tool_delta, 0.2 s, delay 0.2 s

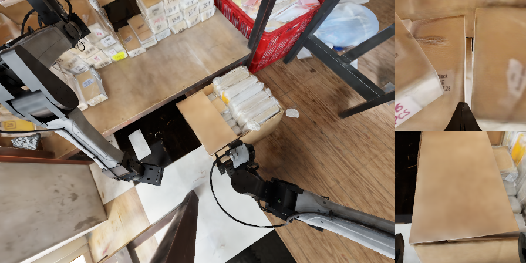R 77 513 67, -38 57 73, 88 -1 47, 97. L -551 353 566, -54 40 74, 81 0 59, 0. Camera 777, -8 96 27, 100 9 0

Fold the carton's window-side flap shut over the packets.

R500500500500500500501 L508501531500500500500
